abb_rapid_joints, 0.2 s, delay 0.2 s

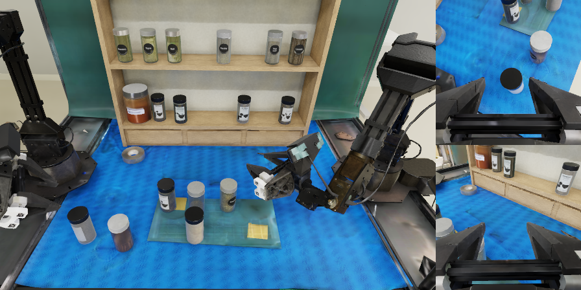R joints 47 18 32 -77 89 136, -89 -105 164, 78 60 -14, 62 -78 7, 53. L joints -90 -5 34 38 92 -122, -211 336 168, 42 -61 -67, -89 -43 -16, 53. Camera -621 5 603, 81 -1 -59, 0 -100 2
T_ROB_R: MoveAbsJ [47.2,18.4,31.6,-77.1,89.4,136.3], vmax, fine, tool0;
T_ROB_R: g_MoveTo 53.1;
T_ROB_L: MoveAbsJ [-89.9,-4.9,34.2,37.9,91.6,-121.9], vmax, fine, tool0;
T_ROB_L: g_MoveTo 53.0;

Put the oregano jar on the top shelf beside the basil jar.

T_ROB_R: MoveAbsJ [49.6,21.3,30.5,-80.6,86.5,140.1], vmax, fine, tool0;
T_ROB_R: g_MoveTo 53.7;
T_ROB_L: MoveAbsJ [-94.6,7.8,29.5,39.3,99.1,-137.6], vmax, fine, tool0;
T_ROB_L: g_MoveTo 54.1;
